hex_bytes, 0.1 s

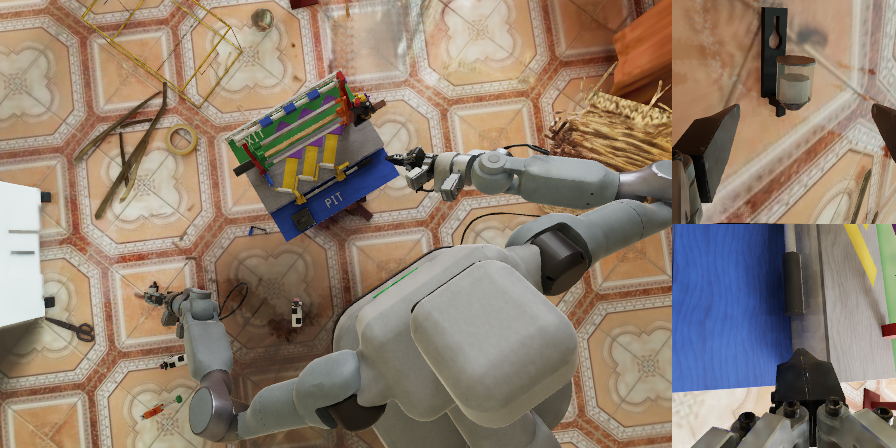R 141 1199 243, -75 61 26, -36 -70 61, 0. L -587 1467 -150, -69 72 10, -72 -70 4, 74. Camera 1533, 0 100 5, 100 0 0

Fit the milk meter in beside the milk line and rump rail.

800800800800800800FFF7F88128217D1805831445
